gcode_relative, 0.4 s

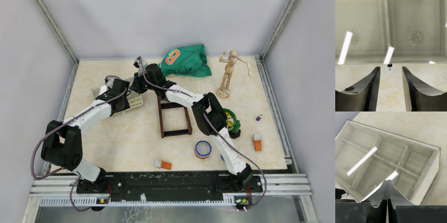R 457 184 122, 43 84 -33, 74 -54 -40, 0. L 365 237 93, 62 24 -74, 36 -93 0, 31. Camera -165 -23 952, 50 2 -87, 0 -100 -3

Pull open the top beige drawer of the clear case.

T1 G91 G1 X-0.2 Y0.4 Z0.6 A0.2 B0.1 C0.1 S0.0
T2 G91 G1 X-0.2 Y0.1 Z-3.0 A0.0 B0.1 C-0.1 S23.9
